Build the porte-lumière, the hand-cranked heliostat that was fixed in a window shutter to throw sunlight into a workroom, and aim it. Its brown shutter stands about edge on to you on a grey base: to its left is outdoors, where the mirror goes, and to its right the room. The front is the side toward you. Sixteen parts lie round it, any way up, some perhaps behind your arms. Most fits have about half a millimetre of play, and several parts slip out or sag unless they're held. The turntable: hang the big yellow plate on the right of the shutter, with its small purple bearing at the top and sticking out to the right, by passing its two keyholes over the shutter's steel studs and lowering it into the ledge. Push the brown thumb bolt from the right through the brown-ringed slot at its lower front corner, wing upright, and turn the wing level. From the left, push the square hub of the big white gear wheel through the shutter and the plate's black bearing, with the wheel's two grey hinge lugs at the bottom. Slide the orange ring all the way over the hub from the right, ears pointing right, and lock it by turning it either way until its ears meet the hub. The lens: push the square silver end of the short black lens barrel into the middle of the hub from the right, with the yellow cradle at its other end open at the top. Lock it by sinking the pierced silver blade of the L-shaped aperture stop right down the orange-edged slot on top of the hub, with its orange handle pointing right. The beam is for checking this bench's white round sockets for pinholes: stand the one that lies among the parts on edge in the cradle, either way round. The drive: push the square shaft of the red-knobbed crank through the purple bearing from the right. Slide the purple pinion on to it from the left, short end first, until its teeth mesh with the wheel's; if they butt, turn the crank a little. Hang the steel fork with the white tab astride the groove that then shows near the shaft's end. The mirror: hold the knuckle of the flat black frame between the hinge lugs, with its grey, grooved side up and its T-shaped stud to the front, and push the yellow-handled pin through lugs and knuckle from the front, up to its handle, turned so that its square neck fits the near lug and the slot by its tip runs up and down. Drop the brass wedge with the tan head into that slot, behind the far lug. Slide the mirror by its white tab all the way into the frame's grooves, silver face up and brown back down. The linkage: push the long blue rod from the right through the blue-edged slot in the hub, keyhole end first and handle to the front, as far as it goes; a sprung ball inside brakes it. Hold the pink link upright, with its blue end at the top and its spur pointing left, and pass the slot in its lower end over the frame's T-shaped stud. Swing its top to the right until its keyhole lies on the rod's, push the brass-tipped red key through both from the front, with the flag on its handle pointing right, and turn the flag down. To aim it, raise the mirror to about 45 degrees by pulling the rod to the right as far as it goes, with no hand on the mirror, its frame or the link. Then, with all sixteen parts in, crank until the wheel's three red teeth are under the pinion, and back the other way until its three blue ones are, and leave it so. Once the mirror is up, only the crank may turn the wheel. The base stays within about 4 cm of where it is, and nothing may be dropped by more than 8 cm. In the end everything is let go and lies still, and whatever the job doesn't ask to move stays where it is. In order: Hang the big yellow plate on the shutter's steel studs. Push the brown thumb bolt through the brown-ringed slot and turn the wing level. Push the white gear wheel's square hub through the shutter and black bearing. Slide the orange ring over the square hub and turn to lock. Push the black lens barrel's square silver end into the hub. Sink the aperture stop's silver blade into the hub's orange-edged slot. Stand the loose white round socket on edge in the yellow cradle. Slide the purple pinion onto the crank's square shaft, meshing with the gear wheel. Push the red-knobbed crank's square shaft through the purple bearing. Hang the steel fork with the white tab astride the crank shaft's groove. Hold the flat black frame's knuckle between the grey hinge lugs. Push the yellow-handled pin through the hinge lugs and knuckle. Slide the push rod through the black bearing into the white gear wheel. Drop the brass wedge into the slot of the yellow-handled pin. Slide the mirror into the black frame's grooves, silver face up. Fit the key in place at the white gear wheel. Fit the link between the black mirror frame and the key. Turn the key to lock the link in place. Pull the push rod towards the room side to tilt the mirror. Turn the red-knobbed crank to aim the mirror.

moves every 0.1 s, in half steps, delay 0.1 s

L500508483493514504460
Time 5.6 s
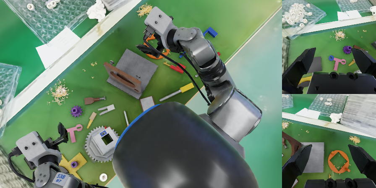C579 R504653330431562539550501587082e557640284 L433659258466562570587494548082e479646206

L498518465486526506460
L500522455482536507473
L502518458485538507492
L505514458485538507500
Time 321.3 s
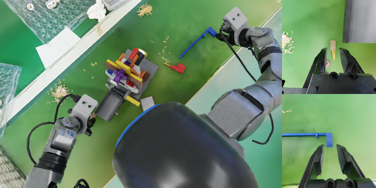C579 R571681345456575549573498569027e580621286 L460681269517594528585500448028e450617219

R493532504497496494500 L503526503
R493528501496496496500 L500522500
R497524500 L501518499
R500520497 L501514499
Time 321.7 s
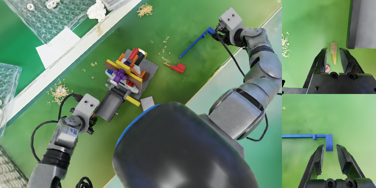C579 R570685347456576549572497569027e575624289 L460685270517594528585501448028e451619220

R499516496 L503512497
R500512494 L501508496
R497508494 L501506496
R496506496499496499473 L501504496497502500472
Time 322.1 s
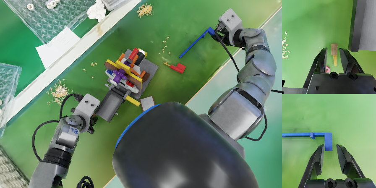C579 R570687348457576549573497568027e572625291 L460686271517594529585501448028e452620221

R494504497499496499473 L501504496497500500472
R494504497499496499486 L504504496497500500486
R496504496500496497486 L503504497499500499486
R496502499501498499486 L504504496499500499486
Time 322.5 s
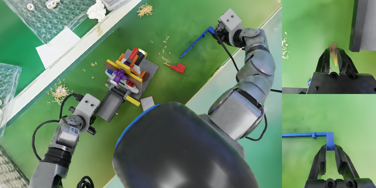C579 R570687348457576548572497569016e572625292 L460687271516595528585501448014e452620221

L503502497
L503502497
R503492497 L501492496
R503480497 L499480496
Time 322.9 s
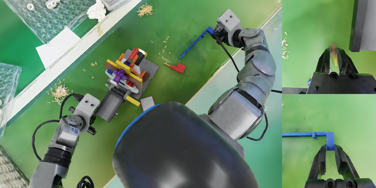C579 R569687347457576548571496570016e573625291 L460687270516595528585501448014e452620221

R497456500 L484462493
R490438507 L470446499
R482444519506502508490 L479458504
R479464521507502510490 L496478507
